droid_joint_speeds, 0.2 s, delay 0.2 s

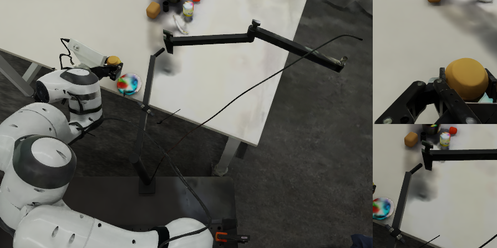R joints -23 -66 129 -97 -31 163 -72, 723 232 77, 68 -44 -58, -54 -84 0, 50. Camera 63 -28 1058, 38 -1 -92, -2 -100 0

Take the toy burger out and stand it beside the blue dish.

[-0.10, -0.14, 0.06, 0.22, 0.04, -0.04, 0.02, 0.89]
